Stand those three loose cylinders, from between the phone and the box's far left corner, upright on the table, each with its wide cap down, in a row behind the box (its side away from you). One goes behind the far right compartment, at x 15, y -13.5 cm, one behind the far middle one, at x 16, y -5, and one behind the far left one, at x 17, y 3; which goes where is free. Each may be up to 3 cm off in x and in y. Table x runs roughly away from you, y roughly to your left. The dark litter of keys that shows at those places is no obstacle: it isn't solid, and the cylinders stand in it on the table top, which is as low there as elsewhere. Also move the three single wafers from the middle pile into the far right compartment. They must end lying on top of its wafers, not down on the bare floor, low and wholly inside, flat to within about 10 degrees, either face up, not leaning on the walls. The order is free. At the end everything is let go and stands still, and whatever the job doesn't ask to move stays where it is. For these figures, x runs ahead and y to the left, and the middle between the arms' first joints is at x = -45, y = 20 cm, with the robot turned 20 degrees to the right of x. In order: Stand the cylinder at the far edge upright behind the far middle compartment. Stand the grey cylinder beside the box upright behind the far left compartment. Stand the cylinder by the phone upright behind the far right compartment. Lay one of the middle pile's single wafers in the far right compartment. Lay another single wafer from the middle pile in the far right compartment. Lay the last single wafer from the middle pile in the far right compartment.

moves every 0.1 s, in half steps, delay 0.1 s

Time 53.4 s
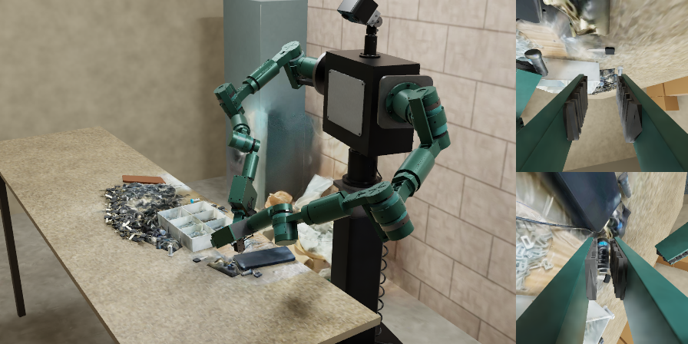C520 R484705651481574435488433427011e479634766 L472698631442558557430499429025e571630549

R499496497508464531500
R501496498502492507500
hold
hold
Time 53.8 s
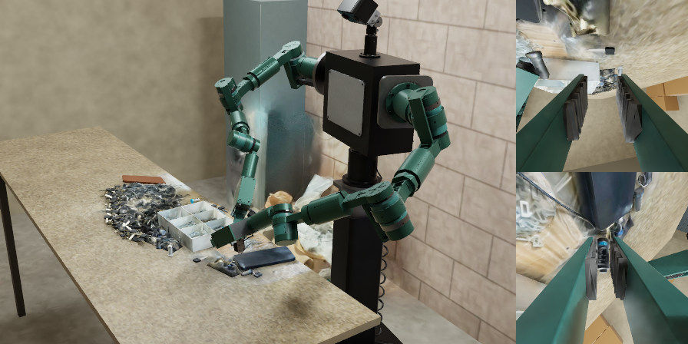C520 R484705651481574435518437424011e479629765 L472698631442558557430499429025e571630549

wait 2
R490500498497500503500e497500503
R463498495494498511500e493498506
R430494493491496520500e488492510
R398488494487496529500e482488515
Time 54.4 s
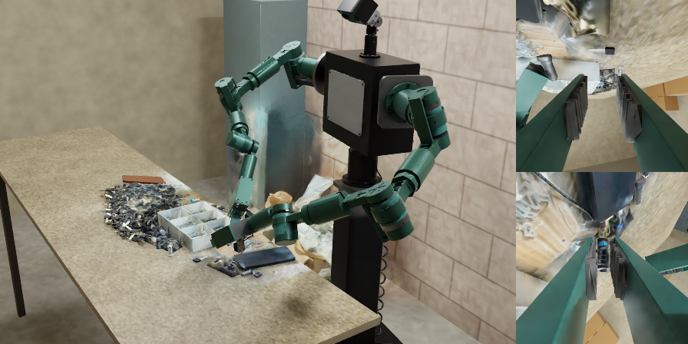C520 R479705650478570433522436426011e478629765 L472698631442558557430499429025e571630549

R379482498486490538500e478486520
R371476504486484544500e474482524
R367474513489478547500e471480528
R375476522495472549500e469478531
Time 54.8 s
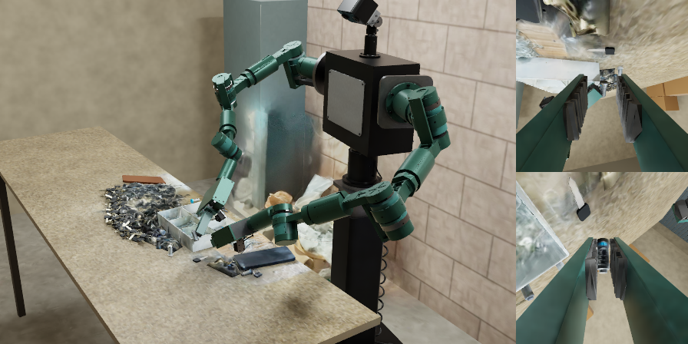C520 R450700650466553422550440438011e472625771 L472698631442558557430499429025e571630549

R386482537502468548500e469476533
R398494552509462544500e468472535
R406508570517462540500e470472534
R416520584525462537500e472472535
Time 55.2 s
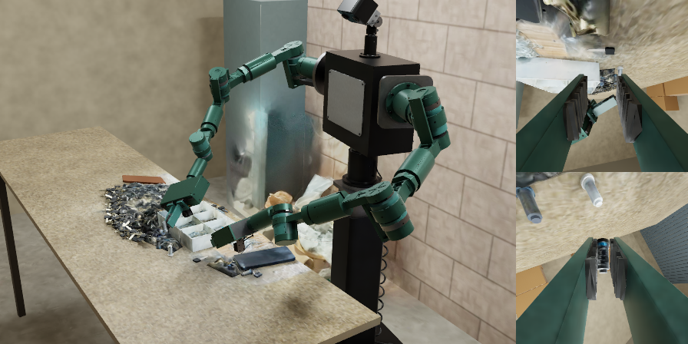C520 R428698661471547416581465453011e466620777 L472698631442558557430499429025e571630549

R422530595531464533500e476474532
R427534605535468528500e477478532
R435534606533476521500e481480529
R444528594531482516500e485482522
